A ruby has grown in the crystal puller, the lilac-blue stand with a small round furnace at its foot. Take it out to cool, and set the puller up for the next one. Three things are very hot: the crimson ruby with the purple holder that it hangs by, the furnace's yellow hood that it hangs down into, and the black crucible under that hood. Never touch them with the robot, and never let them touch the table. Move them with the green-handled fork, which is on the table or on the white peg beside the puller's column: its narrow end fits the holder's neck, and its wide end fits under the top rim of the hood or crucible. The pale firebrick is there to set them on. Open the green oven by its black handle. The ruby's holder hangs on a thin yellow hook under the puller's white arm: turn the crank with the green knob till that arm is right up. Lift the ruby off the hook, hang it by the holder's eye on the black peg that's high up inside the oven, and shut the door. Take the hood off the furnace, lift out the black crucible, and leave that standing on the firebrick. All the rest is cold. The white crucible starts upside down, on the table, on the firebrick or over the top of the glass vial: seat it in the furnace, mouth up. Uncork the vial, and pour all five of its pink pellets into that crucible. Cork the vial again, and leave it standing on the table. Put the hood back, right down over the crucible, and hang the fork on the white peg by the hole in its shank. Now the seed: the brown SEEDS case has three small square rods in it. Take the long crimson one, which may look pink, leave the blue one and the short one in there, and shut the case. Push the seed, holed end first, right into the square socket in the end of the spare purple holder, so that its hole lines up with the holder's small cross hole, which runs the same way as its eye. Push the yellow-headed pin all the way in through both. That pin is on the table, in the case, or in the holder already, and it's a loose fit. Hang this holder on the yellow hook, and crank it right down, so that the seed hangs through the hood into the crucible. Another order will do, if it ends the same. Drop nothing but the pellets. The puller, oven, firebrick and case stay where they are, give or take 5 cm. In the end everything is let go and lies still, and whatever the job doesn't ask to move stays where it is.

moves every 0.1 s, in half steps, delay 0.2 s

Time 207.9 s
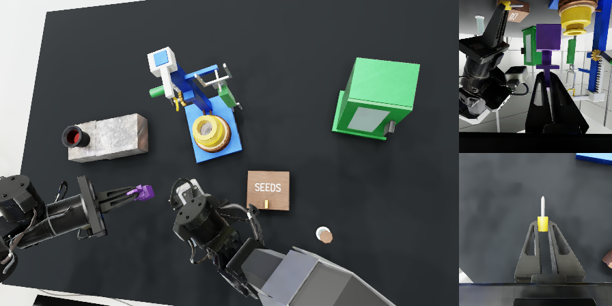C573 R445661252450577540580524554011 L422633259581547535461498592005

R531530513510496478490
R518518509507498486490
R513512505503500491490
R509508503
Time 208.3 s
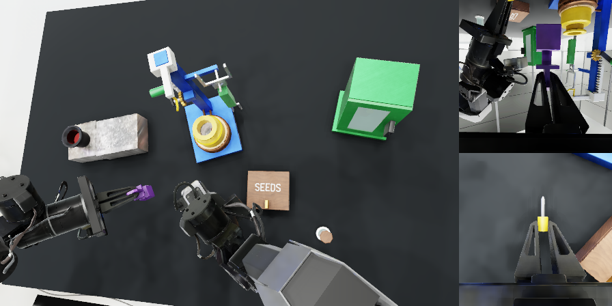C573 R452668254463582545580503560011 L422633259581547535461498592005

R506504502
R505504504
R505504504
R505504504
R503502503
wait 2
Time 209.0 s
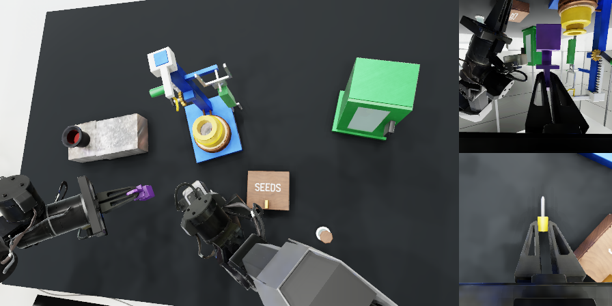C573 R453669255466582545580500560011 L422633259581547535461498592005

hold
R502508501
R500514500
R499514497
R499514496
R501514498
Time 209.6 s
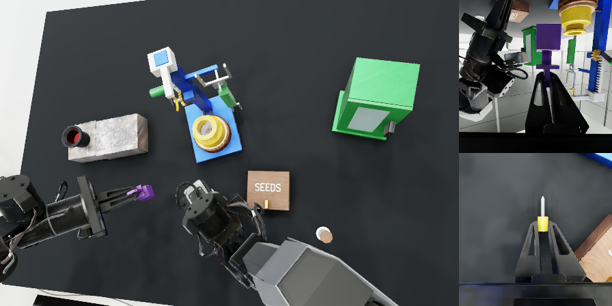C573 R453670255466582546580500560011 L422633259581547535461498592005

R501516498
R501512498
R499508497
R499506497
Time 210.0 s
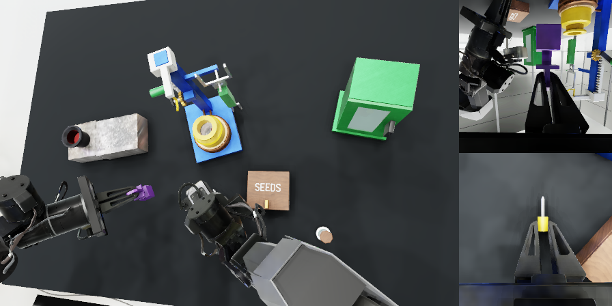C573 R453673255467582546580499560011 L422633259581547535461498592005

R499506497
R499504497
hold
hold
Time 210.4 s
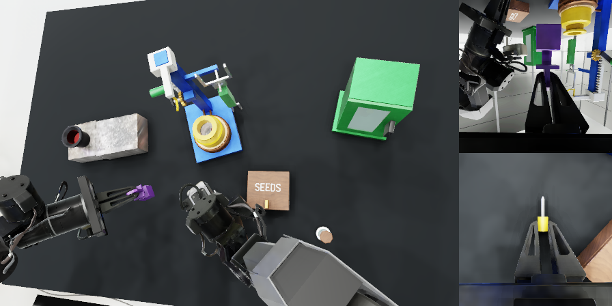C573 R453674255467582546580499560011 L422633259581547535461498592005

hold
R498500499499498502517
R500500500499498502517
R503496499499500502513
R501490496
R506480489502502501500
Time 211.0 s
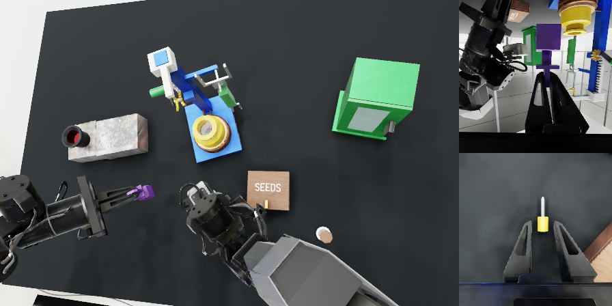C573 R453674255466582545580500560026 L422633259581547535461498592005

R511468487
R520454480506510502500
R531444479511518506500
R545442480518530509500
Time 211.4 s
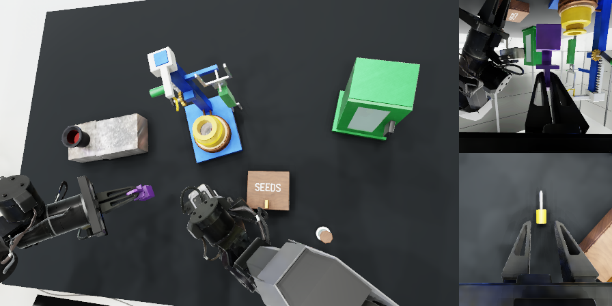C573 R455671253468582547581499558027 L422633259581547535461498592005

R559446483524544511500
R563464480526548510500
R561480479526548510500
R552498480521540507500
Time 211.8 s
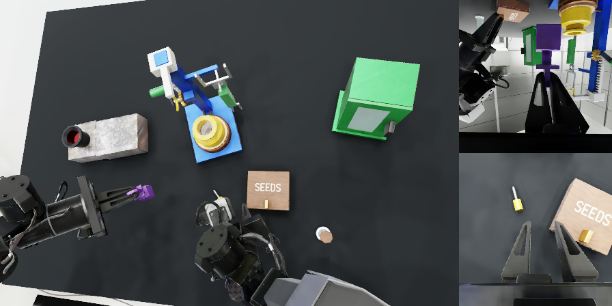C573 R466662251480573565594496533027 L422633259581547535461498592005

R545510482517534506500
R533516486513526505500
R524518487510518502500
R514512490506510500500
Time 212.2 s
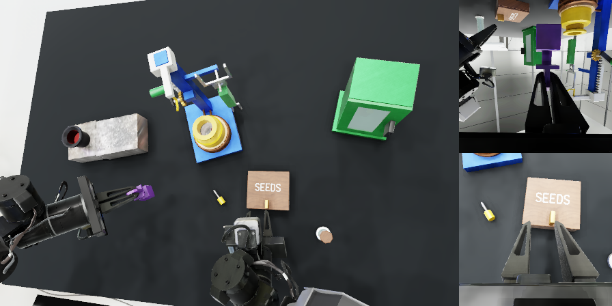C573 R477660248498561580600500503027 L422633259581547535461498592005

R507510492502506501500
R501504496
hold
hold
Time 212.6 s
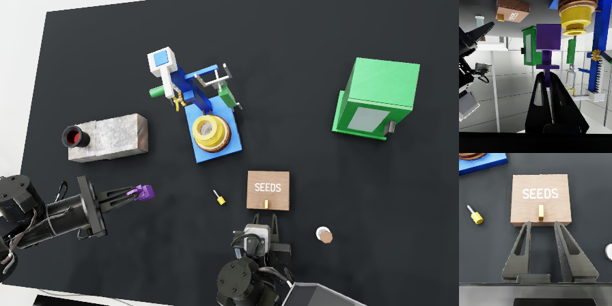C573 R480662247504557582600500494027 L422633259581547535461498592005

hold
R498506510500498500494
R499512521500498500494
R503512522
R501512520
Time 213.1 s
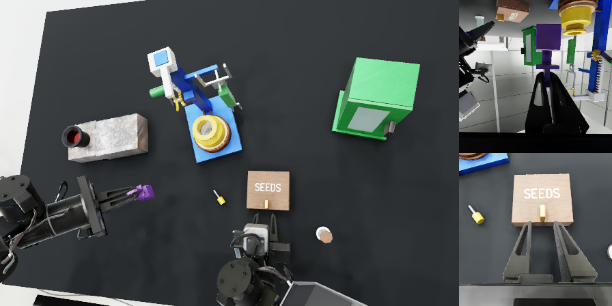C573 R480663248504557582600501495024 L422633259581547535461498592005

R500510517
R503510516
R501510515
R501508515
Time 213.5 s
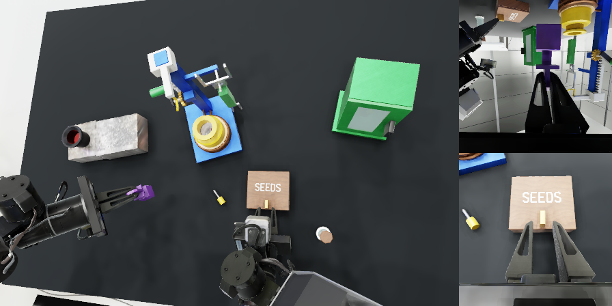C573 R480665251504558582600500495022 L422633259581547535461498592005

R501508515
R502508513
R501506509
R501502504
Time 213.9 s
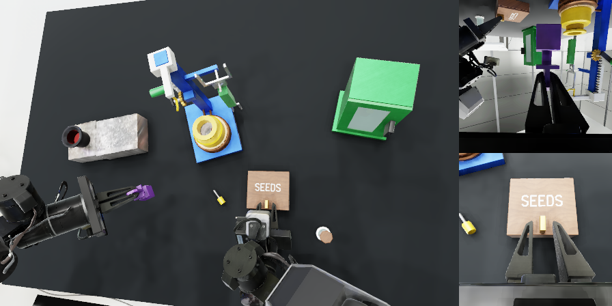C573 R480667253504558582600500495022 L422633259581547535461498592005

hold
R499498504
R499498504
hold
hold
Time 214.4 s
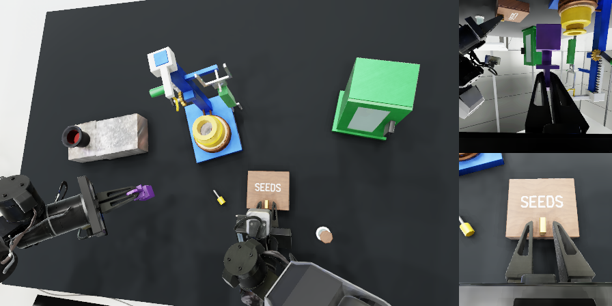C573 R480667254504558582600500495022 L422633259581547535461498592005

hold
R499500502500500500495
R500500500500500500495
R500500500500500500495
R500502500500500500495
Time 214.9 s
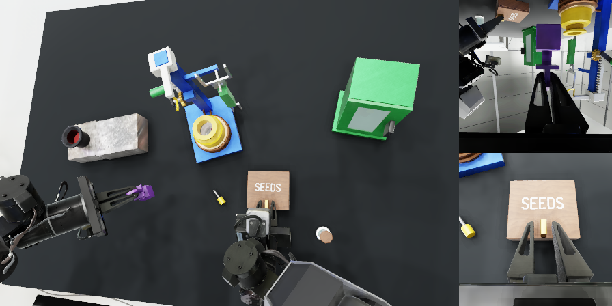C573 R480667254504557582600501495019 L422633259581547535461498592005

R500502500500500500495
R500500500500500500495
R501500498500500500495
R501500498500500500495
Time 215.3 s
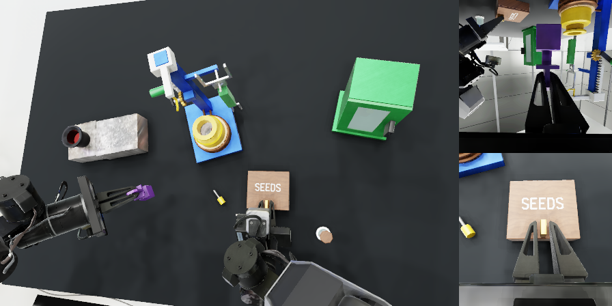C573 R480667254504557582600501495013 L422633259581547535461498592005

R500500500500500500495
R500500500500500500495
R500500500500500500495
R500500500500500500495
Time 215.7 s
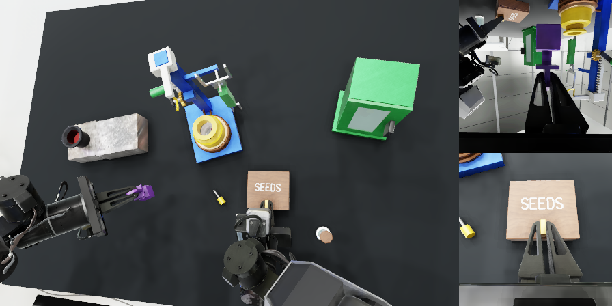C573 R480667254504557582600500495007 L422633259581547535461498592005

R500500500500500500509
hold
hold
hold
R499492502496500501500
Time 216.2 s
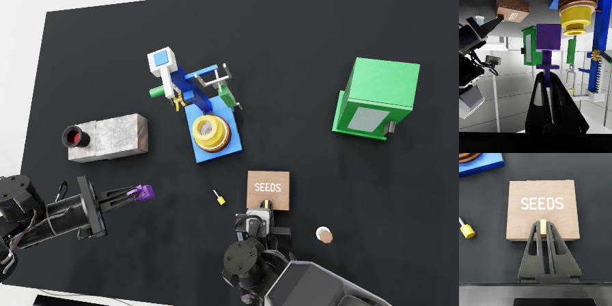C573 R480667254504557582600500495007 L422633259581547535461498592005

R501484504490500503500
R500474506484500503500
R502466511484502503500
R502460518484502503500
R502458524484502503500
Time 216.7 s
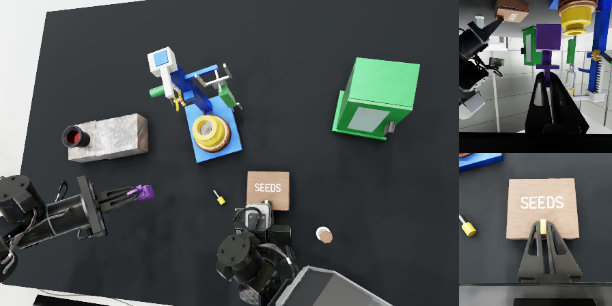C573 R480666254504565576600499495007 L422633259581547535461498592005

R502456530482502504500
R502454535481504506500
R504458542480504503500
R503462546478504503500
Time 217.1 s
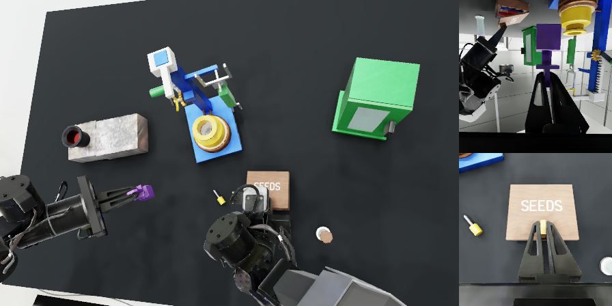C573 R480661256503577564600499497007 L422633259581547535461498592005

R504468553473504503500
R504474555471504502500
R505484540485506501500
R503494537487504500500
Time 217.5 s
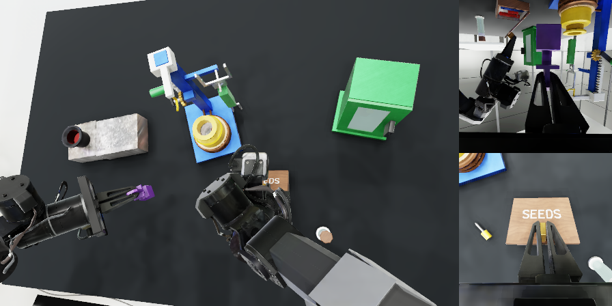C573 R481655264501588547600501497007 L422633259581547535461498592005

R501498532483500500500
R504500536484502498500
R504502525492504499500
R503504520492502499500
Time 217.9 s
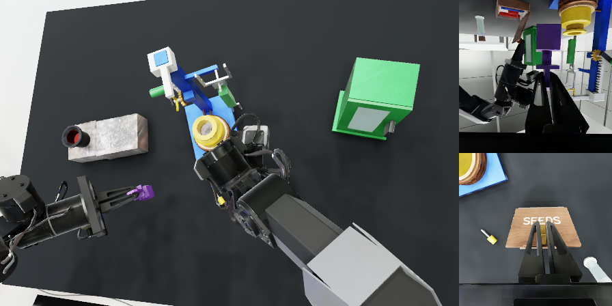C573 R481652270501593536600501495007 L422633259581547535461498592005

R505504517490500498500
R504506518492500499500
R504506518492500499500
R505506517492502497500
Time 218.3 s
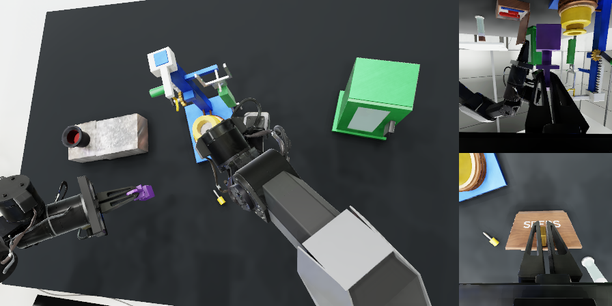C573 R481652273500595530600501495007 L422633259581547535461498592005

R503508516494502498500
R503508514494502500500
R505506510
R504506506
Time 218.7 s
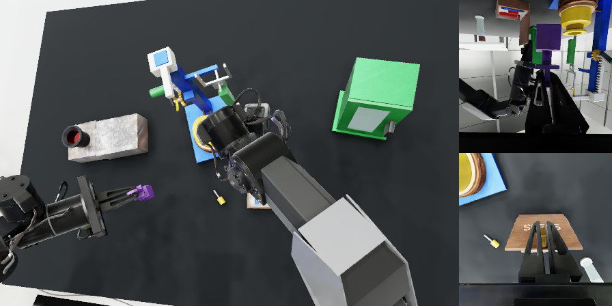C573 R481653276500597525600501495007 L422633259581547535461498592005

R504506501
R504504501
R503504503
R504504501
R502504501
R502504501
R503504499
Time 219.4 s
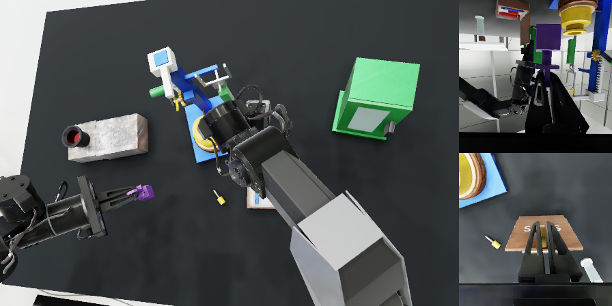C573 R481653277500597524600502494007 L422633259581547535461498592005

hold
hold
hold
hold
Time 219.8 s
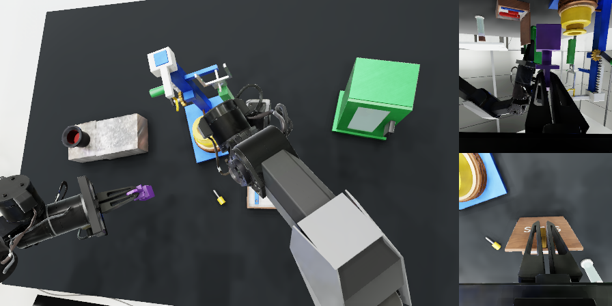C573 R481653277500597525600502494007 L422633259581547535461498592005

R501500498499498497515
R501500498499498497515
R497498501500500500509
R496494505
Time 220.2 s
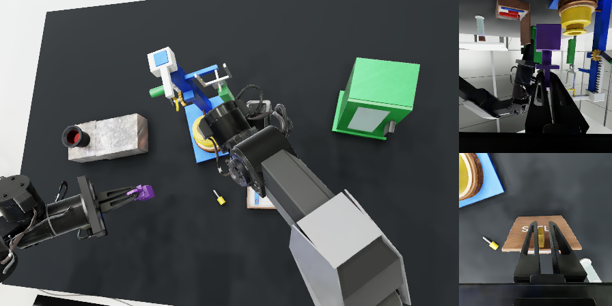C573 R482654277502597523600500495016 L422633259581547535461498592005

R497494503
R497496501
hold
R499488497501500503500
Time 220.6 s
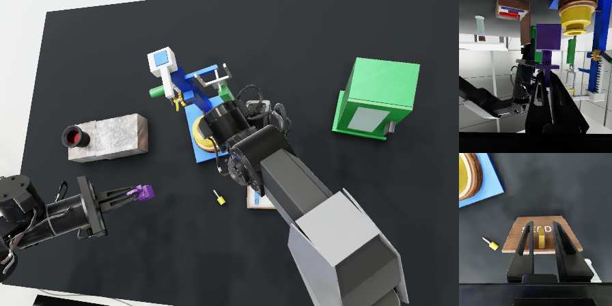C573 R482654277501597524600500495021 L422633259581547535461498592005

R498482495
R497466490503500503500
R494454487
R497456480508500501500
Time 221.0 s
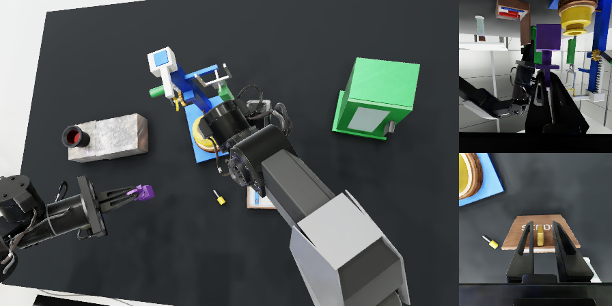C573 R482652276501597524600500495021 L422633259581547535461498592005

R497468473513500500500
R496490458517498500500
R497504454522498499500
R499518444524498498500
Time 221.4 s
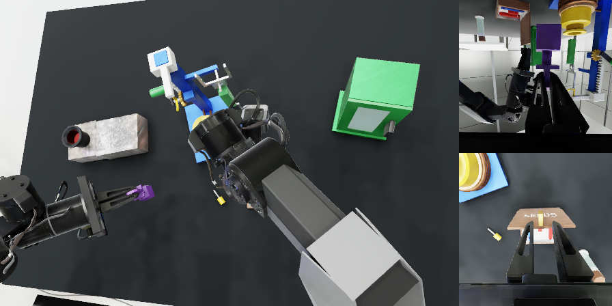C573 R481646273501595531600500494021 L422633259581547535461498592005

R498526442526498499500
R498538440526496499500
R499542444523496500500
R500530460513498498500
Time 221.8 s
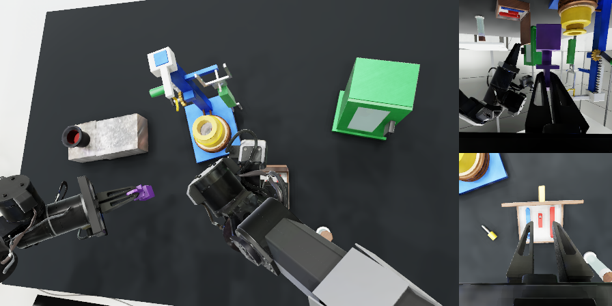C573 R481650264503588548600500494021 L422633259581547535461498592005

R500526470509498499500
R497524478511500500500
R499528474509498499500
R497522480506498500500
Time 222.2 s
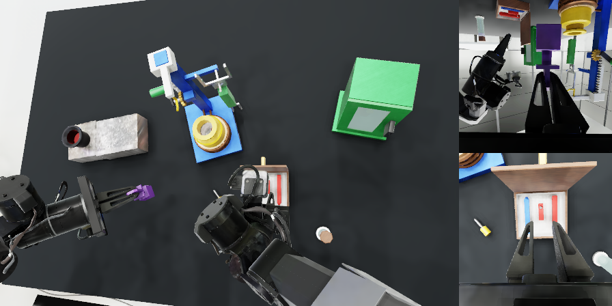C573 R481656257503582558600500494021 L422633259581547535461498592005

R500520483505498498500
R498518487
R497518486503498499500
R498516489504500499500
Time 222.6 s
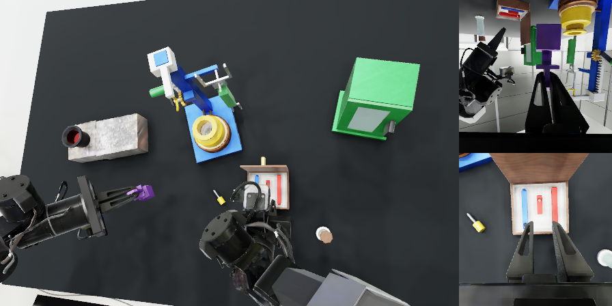C573 R481660254504579562600500494021 L422633259581547535461498592005

R497512490
R499510491
R498510493502498501500
R498508495
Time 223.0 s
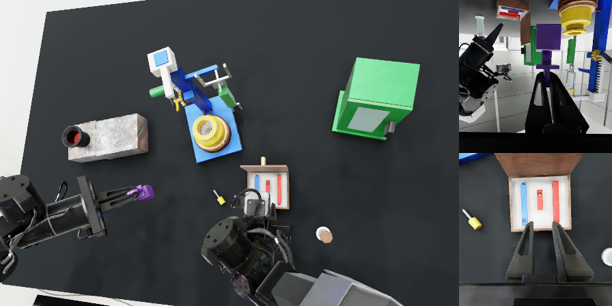C573 R481662253504577563600500494021 L422633259581547535461498592005

R499506496
R499502497
hold
hold
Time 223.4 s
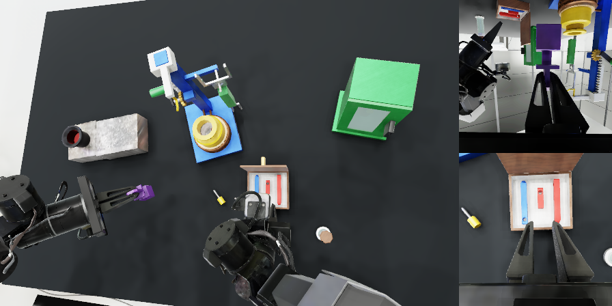C573 R480663252503577564600500494021 L422633259581547535461498592005

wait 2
R509508505500498500495
R521514512500498500495
R534520517500500500495
R532522518
R525516513
R517514512499502497500
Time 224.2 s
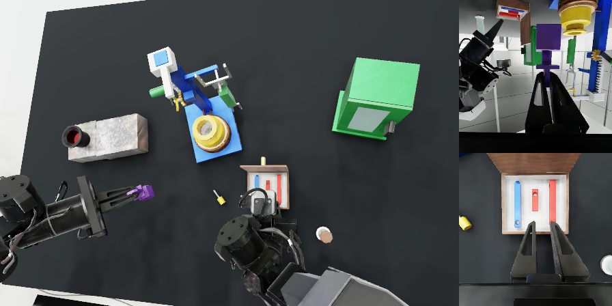C573 R483666254501577564600500497016 L422633259581547535461498592005

R510516512
R509514512
R504512512
R502510513
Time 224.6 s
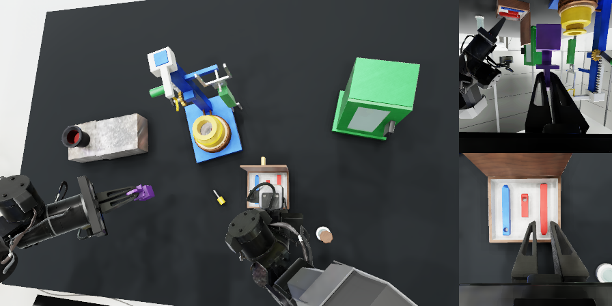C573 R486669256502577564600499497015 L422633259581547535461498592005

R501512515501500503500
R502506513
R504506508
R502508507
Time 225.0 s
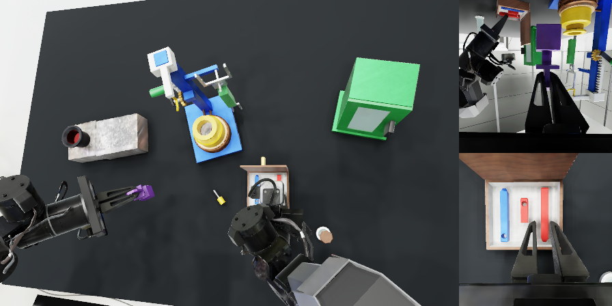C573 R486671258502577564600500498015 L422633259581547535461498592005

R502506505
R503504503
R503500503
R503500503
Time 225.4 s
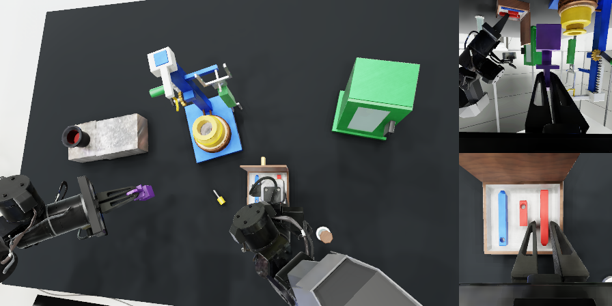C573 R486672259502577564600500497015 L422633259581547535461498592005

R503500503
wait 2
R499500502500500500484
R500500500500500500484
R500500500500500500492
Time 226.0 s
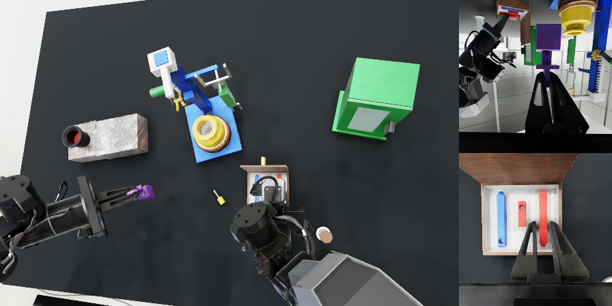C573 R487672259502577564600500497012 L422633259581547535461498592005

R500500500500500500492
R500500500500500500492
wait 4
R500488500 L504494499518504504496
R498478499 L507490498535508509496
R499462497501502503492 L513484494550514510496
R497448497501502504492 L515478493560516511496
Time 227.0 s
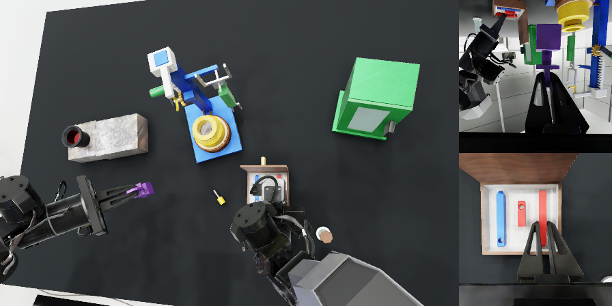C573 R487672259502577564600499498008 L423632259581545538463489592005

R500436487494506511492 L515478493564516512496
R502426477489510517492 L515480493564518512496
R501418473483512524492 L517482493562518512496
R498418471475516527492 L519484494561518514496
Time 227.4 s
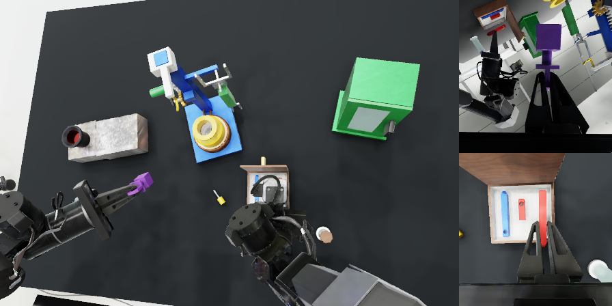C573 R488663256502580559600502494008 L425628259582534547476446581005

R494414475471520532492 L517490493561518514496
R489412477468522535492 L517490493562516512496
R485408482463526538492 L517496495561516514496
R480410484458528540492 L517498495560516515496
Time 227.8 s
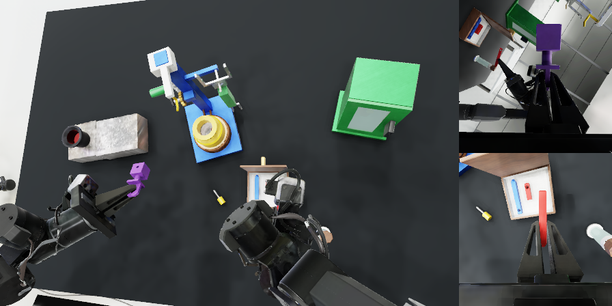C573 R488649249492590542596519478008 L428623259585518550491412547005

R478412490458528540492 L515500499560516515496
R477416494458530540492 L516500497561516514496
R470422500456530539492 L515502501561516514496
R469426504456530539492 L516504502561516514496
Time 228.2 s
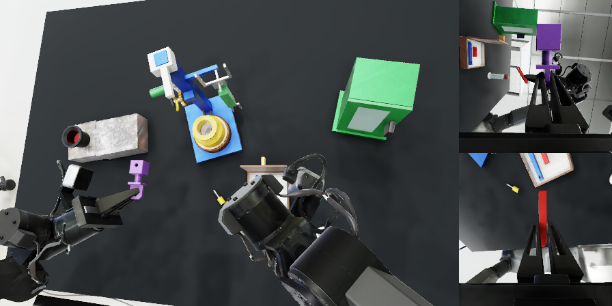C573 R483631245469594516580535451008 L431620258590504544504400501005

R466434511456530539492 L516504504561514514496
R464438512456530539492 L516504504563514514496
R460442517456532539492 L514504503563514514496
R458446521456530539492 L514506503561516514496
